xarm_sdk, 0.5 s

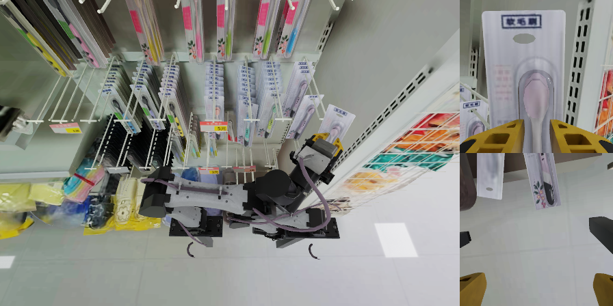R 43 -94 205, 20 9 -98, -13 -98 -12, 80. L 112 -138 971, 74 -60 32, -65 -75 11, 17. Camera -158 92 1382, 49 1 -87, 1 -100 0
right.set_servo_cartesian([43.0, -93.6, 205.0, -173.1, -10.5, -9.0])
right.set_gripper_position(720)
left.set_servo_cartesian([111.9, -137.6, 971.4, 19.8, -70.4, 120.3])
left.set_gripper_position(156)

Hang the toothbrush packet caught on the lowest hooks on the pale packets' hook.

right.set_servo_cartesian([82.9, -116.9, 167.8, -176.1, -4.4, -7.8])
right.set_gripper_position(727)
left.set_servo_cartesian([122.2, -132.6, 878.8, 31.8, -80.7, 121.8])
left.set_gripper_position(17)
